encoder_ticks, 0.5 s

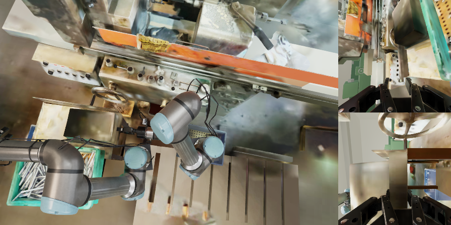R joints 127 -57 143 -86 50 90, 187 310 23, 23 97 -1, -1 0 -100, 43. L joints 170 -61 70 -72 -143 28, 192 795 278, 74 -41 -53, -50 19 -84, 45. Camera -51 117 1288, 24 -10 -97, -13 -99 7
3494,1396,3678,1072,2617,3074,43,3979,1357,2847,1224,416,2367,45

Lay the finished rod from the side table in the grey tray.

3501,1266,3650,1315,2627,3020,2,3979,1357,2847,1224,416,2367,44
